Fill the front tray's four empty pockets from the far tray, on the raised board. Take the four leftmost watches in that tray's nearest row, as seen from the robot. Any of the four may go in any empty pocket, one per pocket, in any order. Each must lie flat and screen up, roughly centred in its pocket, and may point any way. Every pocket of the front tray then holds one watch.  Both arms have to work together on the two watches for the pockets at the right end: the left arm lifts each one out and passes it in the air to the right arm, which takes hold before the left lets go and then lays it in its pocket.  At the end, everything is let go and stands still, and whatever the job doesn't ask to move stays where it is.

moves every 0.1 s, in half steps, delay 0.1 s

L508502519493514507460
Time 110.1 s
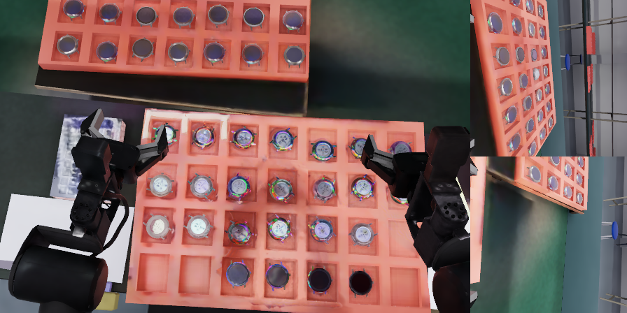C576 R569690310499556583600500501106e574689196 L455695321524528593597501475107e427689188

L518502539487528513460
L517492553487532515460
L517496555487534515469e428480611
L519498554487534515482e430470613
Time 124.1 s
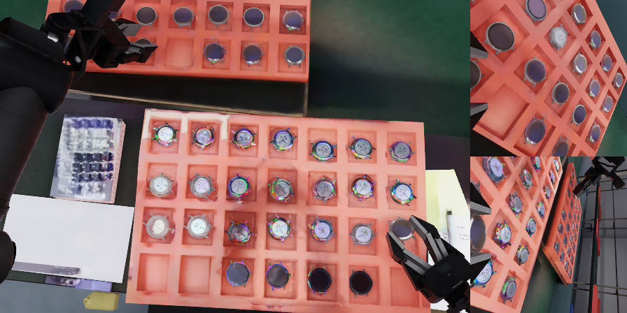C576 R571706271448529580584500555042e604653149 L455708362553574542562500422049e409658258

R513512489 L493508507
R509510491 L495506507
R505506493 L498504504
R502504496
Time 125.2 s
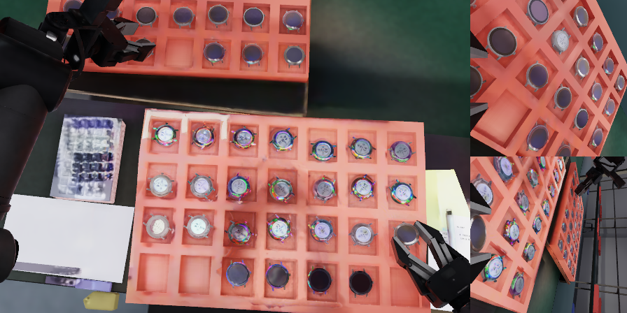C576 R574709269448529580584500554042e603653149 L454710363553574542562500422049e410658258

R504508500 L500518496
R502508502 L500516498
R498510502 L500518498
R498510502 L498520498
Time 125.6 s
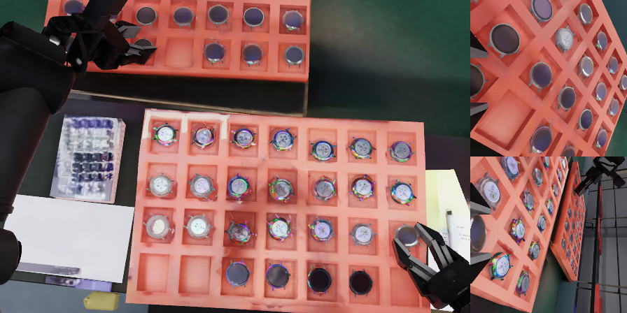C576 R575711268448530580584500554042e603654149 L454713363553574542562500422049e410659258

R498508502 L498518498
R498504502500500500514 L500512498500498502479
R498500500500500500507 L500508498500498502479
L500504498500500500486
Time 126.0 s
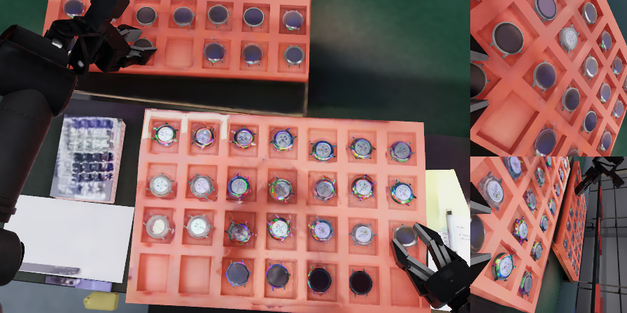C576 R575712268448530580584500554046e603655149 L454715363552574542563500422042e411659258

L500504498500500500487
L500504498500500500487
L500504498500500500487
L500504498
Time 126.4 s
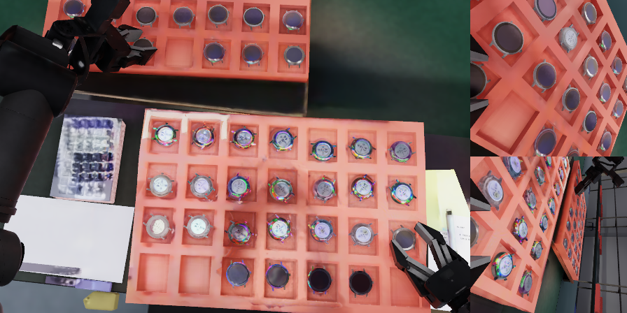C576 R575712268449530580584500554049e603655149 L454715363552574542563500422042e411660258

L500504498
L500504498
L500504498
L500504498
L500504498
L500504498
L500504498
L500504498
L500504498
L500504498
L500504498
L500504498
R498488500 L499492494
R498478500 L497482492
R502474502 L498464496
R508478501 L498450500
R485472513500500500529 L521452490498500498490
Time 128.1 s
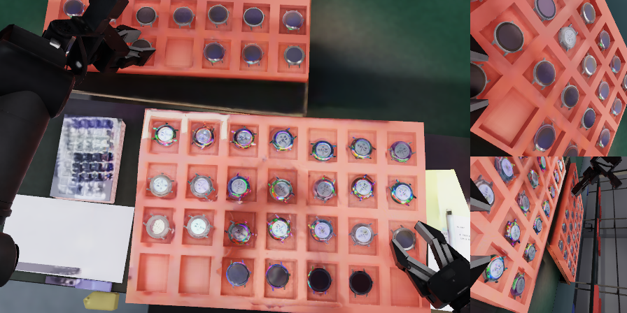C576 R574708268448529580584500555048e603653149 L453712361552575542563500422042e409659257

R462468528500500500529 L540460476496500496490
R447470535500500500521 L553472467495502494490
R443474537502500500506 L555480465495504494490
R439480538 L557486465495504494490
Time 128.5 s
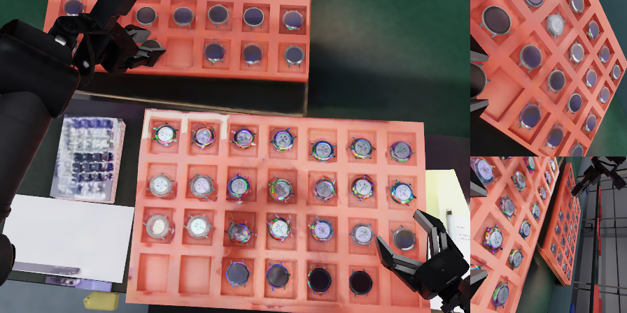C576 R566703273448530580584501554076e605653150 L461705356553575539562496422042e408659257

R439482540 L557488465495502494490
R439484540 L557492463495502494490
R440484542 L557492463495502494490
R440486542 L557492461494502497490
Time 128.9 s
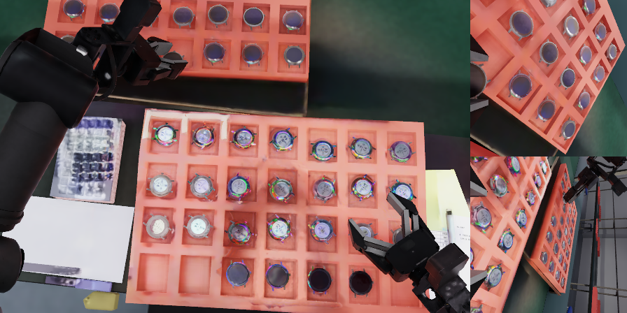C576 R554700281448529580584500554077e605659156 L472704349556575536561492421042e411662255

R440486542 L557492461494502497490
R440488542 L557490463495502494490
R438488544500502500500 L555492463495502494490
R438490544 L555494461493502495490
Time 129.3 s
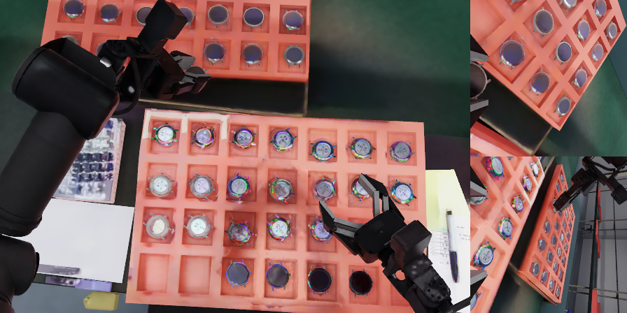C576 R542698288448530580584500554077e603667165 L483703342558575533560488421042e415666255

R438488544 L557494461493502495490
R440492546 L557494461495502494490
R442494548 L555494461495502494490
R442496548 L554494459493502495490
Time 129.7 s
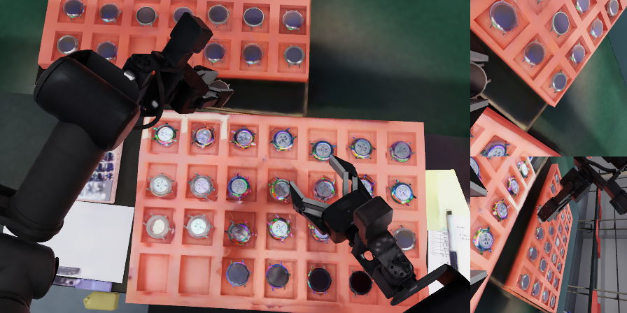C576 R529697296449530580584500554077e597676175 L494702334560574529559483421042e421670253

R442498548 L554492457493502495490
R446502551 L552490457496502496490
R450506551 L548492457e523514492
R471506535e467518531 L532494473e508504497
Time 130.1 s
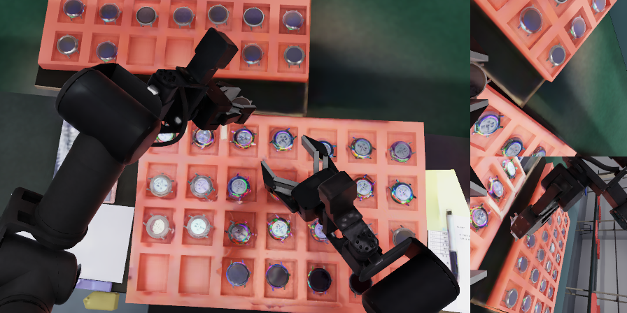C576 R517697305449530580584500554077e589683186 L504702325562574526558479422042e427674252

R481508532e472514527 L524492476
R485514536 L525492472
R483514536 L531490467
R490510521 L516494480
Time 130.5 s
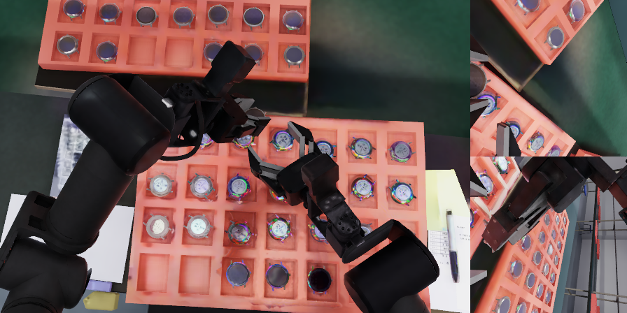C576 R513698312449529581584500554077e583686192 L510701320562574526558479421042e430675251

R494506519 L505494493e486494505
R494508521 Le479488510
R492508521 L495496507
R494508517 L500496502
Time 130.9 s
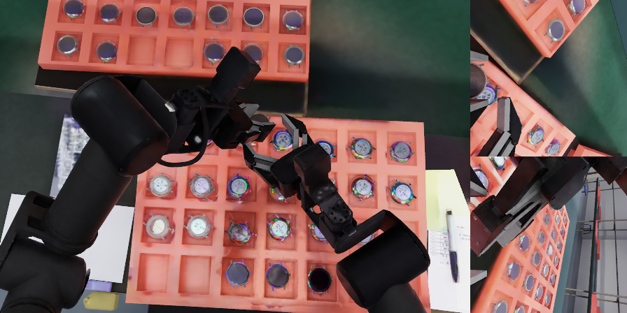C576 R510700315449529580584500554077e581687196 L511700318562574526558478422042e429675251

R495506514
R496506516 Le481488508
R496506516 Le475484510
R497506512 L495502507
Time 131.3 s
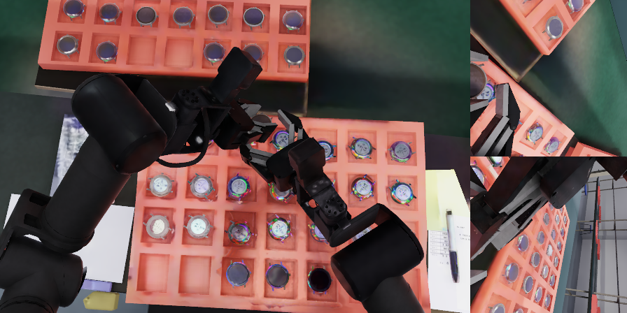C576 R509700318448529580584500554077e579687198 L511700318563573526558478421042e428674251

R499504508
R500502504
R502502504
R504502504
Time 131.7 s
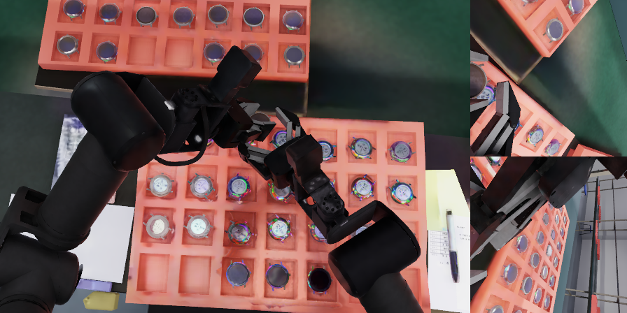C576 R508701318448529580584500554077e578687199 L511700318563574526558478421042e427673252

R504502504
R504502504
R502502502
hold
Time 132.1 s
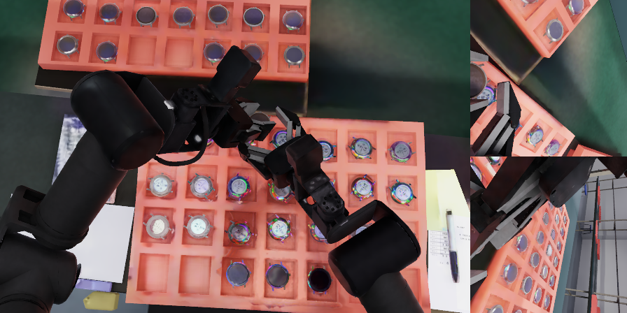C576 R508701319449529581584500554077e578687199 L511700318563574526558478421042e427673252

hold
hold
R502504502500502500490
R502504502500502500490
R500502502500500500460
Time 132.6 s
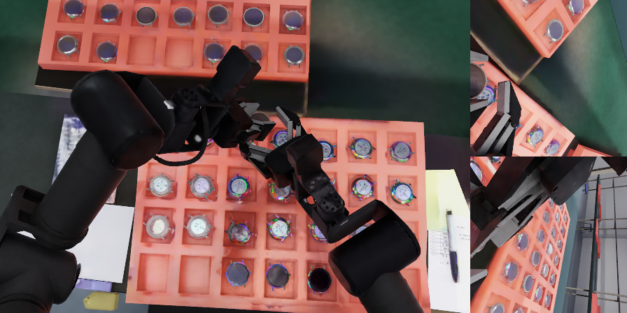C576 R509701319449530581585500553072e578687200 L511700318563574526558478421042e427673252

R500500500500500500460
R500498500502500502469
R500498500502500500474
R500500500500500500474
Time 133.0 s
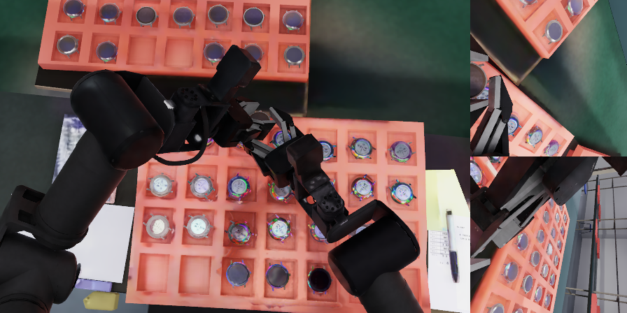C576 R509701319449529581585500553054e578687200 L511700319563573526558479421042e427673252

R500500500500500500474
hold
hold
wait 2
L500502498500502498514
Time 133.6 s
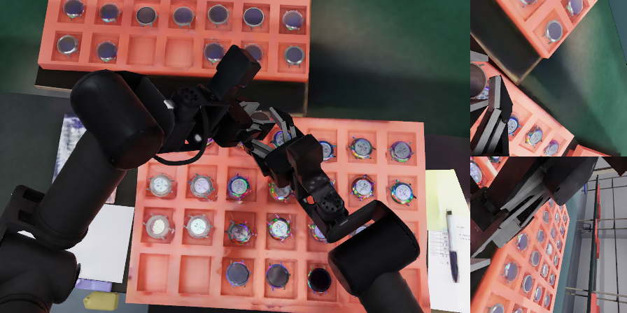C576 R509701319449529581585500553054e578687199 L511700319563573526558479421042e426673252

L500502498500502498512
L500502500500500500510
L500496502
hold
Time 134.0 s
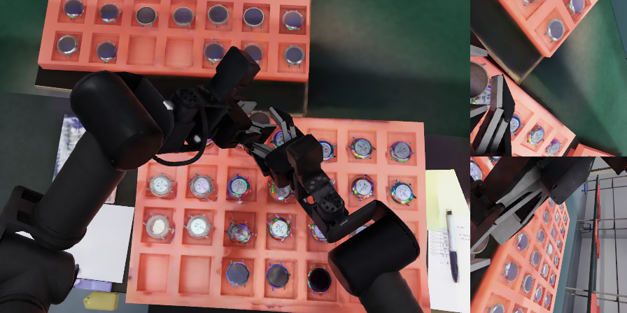C576 R509701319449529581585500553054e578687199 L511700318563573525557478421053e426673252

hold
hold
L492478503
L484454503
R516500476 L467456517502500502495
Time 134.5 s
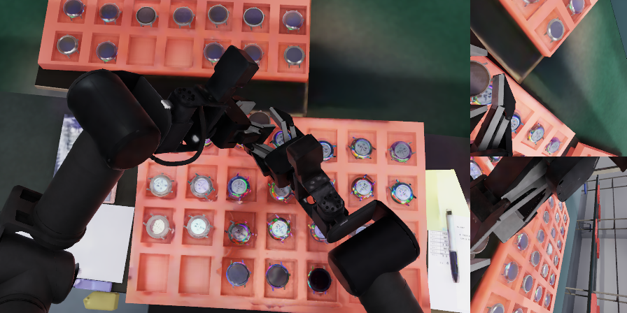C576 R509701319449529581585500553054e579687199 L510698318563574525557478421053e425672253

R532500455 L454472528504500502495e448460521
R545506442 L441490534505498506500e429452519
R545506442 L437500538505498508500
R545506444 L443502535505500506500
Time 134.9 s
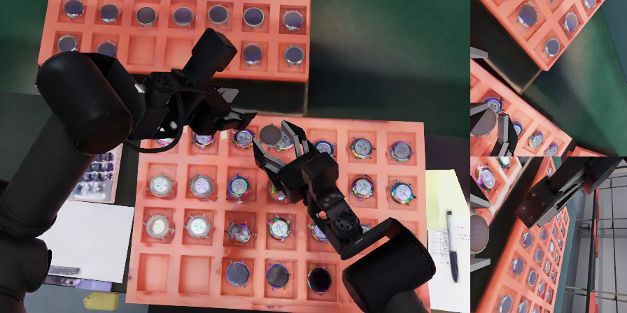C576 R515700311449528581585500553054e584685191 L501693322562574526558480421049e417666256

R545506444 L443502535505500506500
R547506443 L443504533505500506500
R547506443 L445504533505500506500e456460504
R547508443 L443506533505498506500e460460502
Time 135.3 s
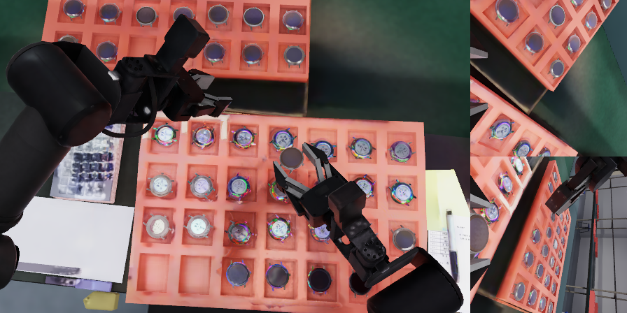C576 R524700301449528581585500553054e592680179 L490694329560575528557484420049e408659256

R547508443 L443506535505498506500
R547508443 L443508533505500506500
R547508443 L445508533503500506500
R547510443 L443508535503498508500
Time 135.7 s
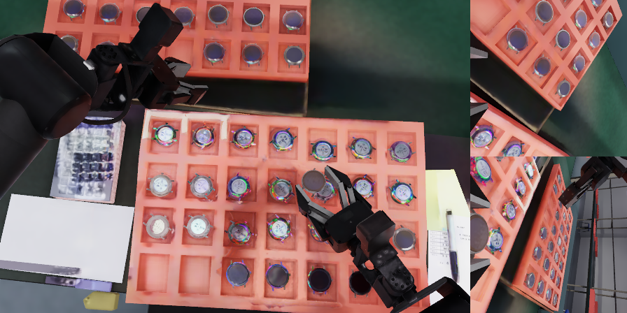C576 R533700290449528581585500553054e598672168 L479695335558576530558487419049e401653256

R547510445 L445508535505500506500
R547510445 L445510533505500506500
R549510445498498498490 L443512533505498506500
R549512443 L445510533505498506500
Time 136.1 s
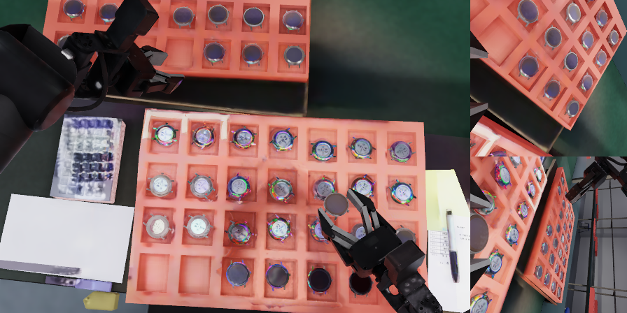C576 R543701280449528581585500553054e603662159 L469697341555577532558492419049e398649256

R551514445 L443512533503500506500
R549514445 L445512533503500506500
R549514445 L445512535505498506500
R549516445 L445514533504498504500
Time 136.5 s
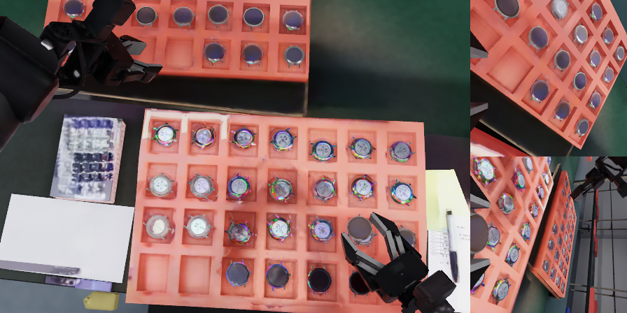C576 R552701270448528581584499554054e605653150 L458700348553578533558495419049e396647256

R551516445 L445516531504500504500
R551518447 L443518531503500506500
R551518447 L445518533503498506500
R531514467 L468510521
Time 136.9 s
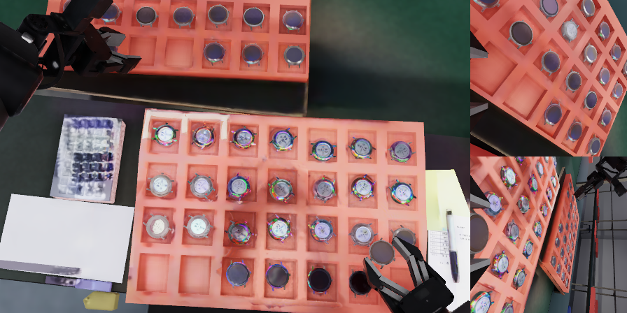C576 R562703260448528581584499554054e604645144 L447703354551579535558499419049e396646256

R527514471 L475510516
R527510471 L474512521
R533516467 L468514521
R518510480 L483508512
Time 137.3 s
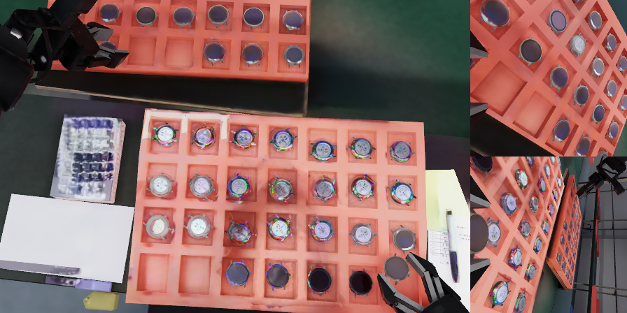C576 R567705254448528581584499554054e603642141 L441706357550579536558500419049e397646257

R515512485 L487506509
R515512485 L489508511
R517514484 L487510511
R513510487 L489508509
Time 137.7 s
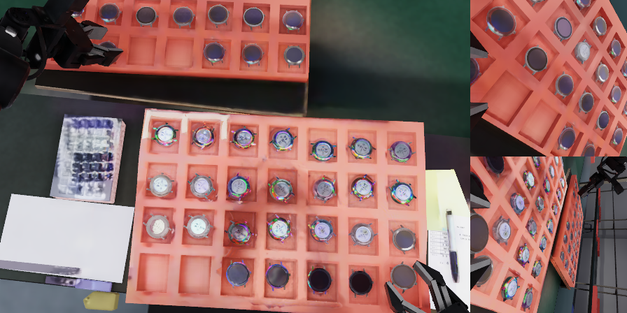C576 R571707251448529581584499554054e602641139 L438708359550579536559500419049e398646258

R511510489 L489506509
R509510489 L491506509
R509510489 L493506507
R507508489 L493504507
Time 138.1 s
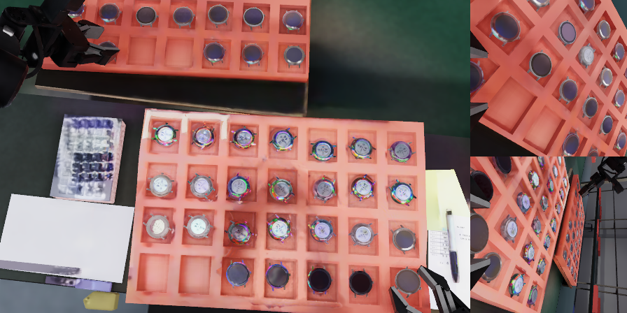C576 R573709249449529581584499554054e601641139 L436709360550579536559500419049e400646259

R505506491 L494502505
R502504496
R500504498
hold
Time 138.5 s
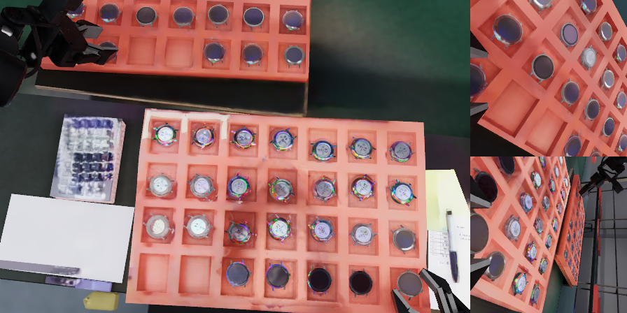C576 R573709248449529581584499554054e601641139 L435710361550579536559500419049e400647259

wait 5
R502504498 L500508500
R502508498 L502514500
R502510498 L502520498
R500506498 L500518498
R500506500 L498518498
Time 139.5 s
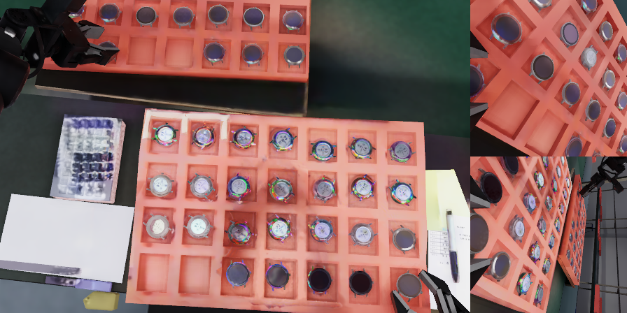C576 R574711247449529581584500554054e601642139 L436712361550579536559500419049e401647259

R498506500 L500518498
R498506500 L500520496
R500502500500498500514 L500514496500500500479
R500500500500498500505 L500508496500500500479
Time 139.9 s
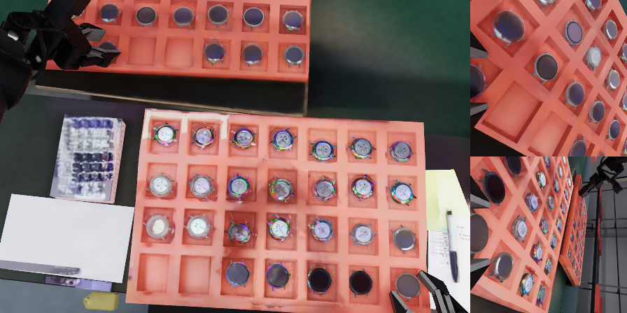C576 R574712247448529581584500554055e600643139 L436714362550579536559500419046e402648260

L500504496498500500486
L500504496498500500487
L500504498498500500487
L500504498500500500487
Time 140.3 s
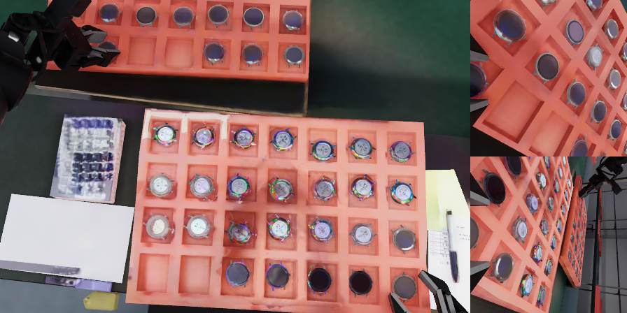C576 R574712247448529580584500554060e600643139 L436715361550579536558500419042e402648260

hold
hold
hold
hold
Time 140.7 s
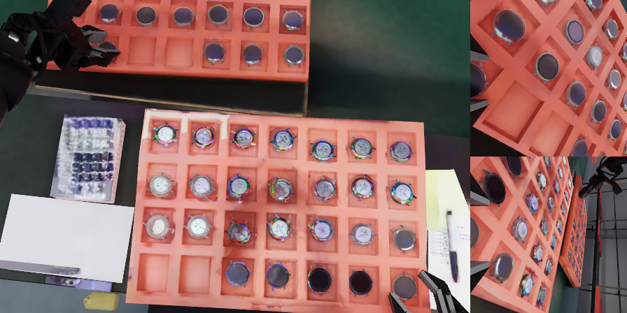C576 R574712247448529580584500554060e601643139 L436715361550579536558501419042e402648260

R500488500 L496492502
R500478500 L494480505
R500474498 L494464505
R500476498 L497452506
R515466491498500500510 L512454481502502500490
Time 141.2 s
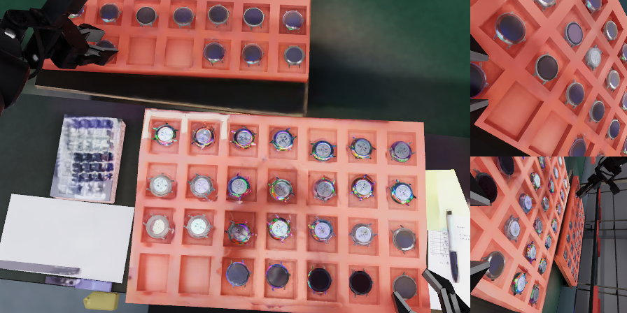C576 R574708248448529580584500554060e601640138 L435712361550579536558500419042e400647259

R533456485498500500510 L524460456502504498490
R546458480500500500508 L528472439500506498490
R550462477 L528480437500506500490
R535482483 L530482437502506500490
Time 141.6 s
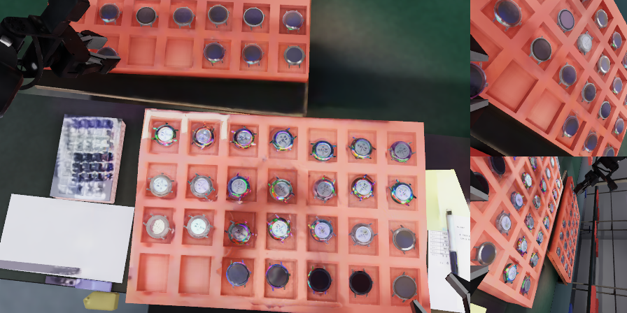C576 R580699245447528580584500555069e602633137 L439706352551579534557499418042e393645253

R513498491 L528486437502506500490
R500502496 L528488435500506500490
L530488435500506500490
L530488435502508500490
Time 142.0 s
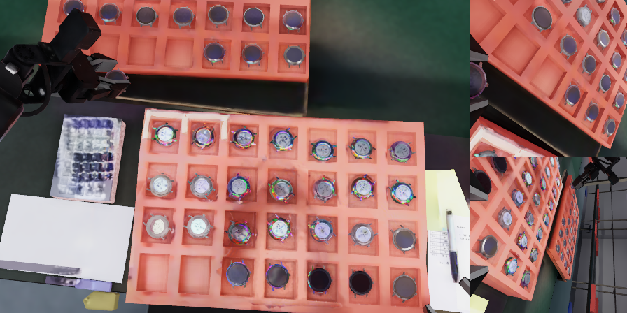C576 R583698244448529580584500555069e602631136 L445704339552579533554500416042e386644246

L528490435502508500490
L528492435
L528492435500506500490e481498468
L530492433500506500490e483498469
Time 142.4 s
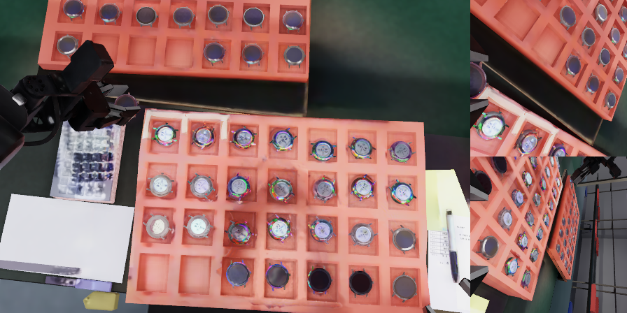C576 R583698244448529580584500554069e602631136 L451703326553579531550500414042e381642239

L528494435500506500490
L528494435500506498490
L528494435500506500490
L530496435502506500490
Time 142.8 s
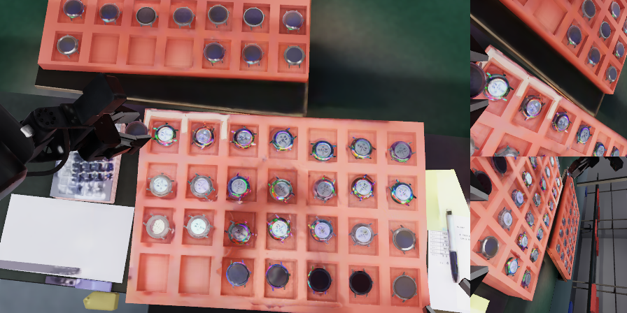C576 R583698244448529580584500554069e602631136 L456702313554579529547500412042e378641234

L530496435502506500490
L530496435500506500490
L530494435500506500490
L530496435500506500490
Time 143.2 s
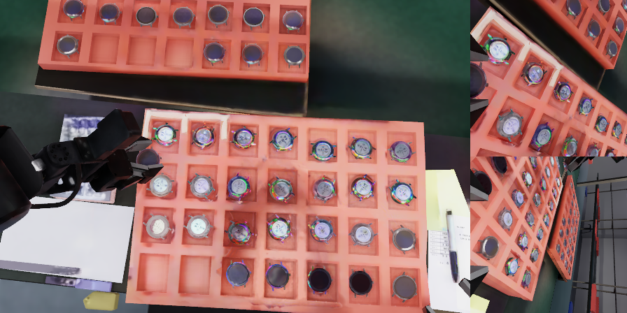C576 R583698244448529580584500554069e602631136 L462702300555579527544500410042e375638230

L530498433500506498490
L530498433500506498490
L530502433500506500490
L532502433500508500490
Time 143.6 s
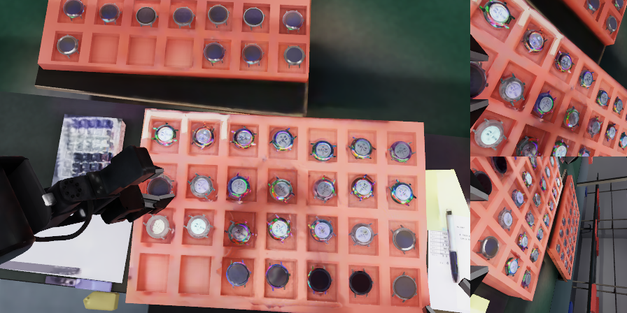C576 R583698244448529580584500554069e602631136 L468702287556579525541500409042e373635227

L530502431500508498490
L530502433
L530504431500506500490
L532506431500506500490
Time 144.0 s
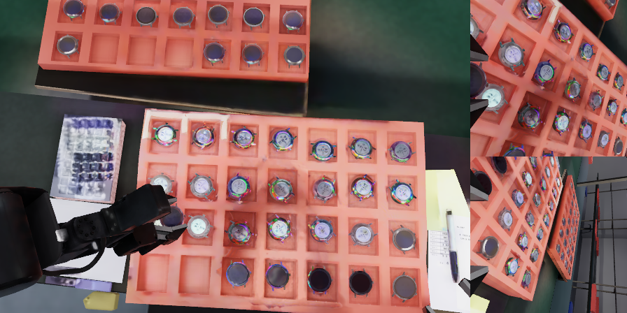C576 R583698244448529580584500554069e602631136 L474703273557579524538500407042e373635225

L532506433
L520504456
L517504462
L517506462
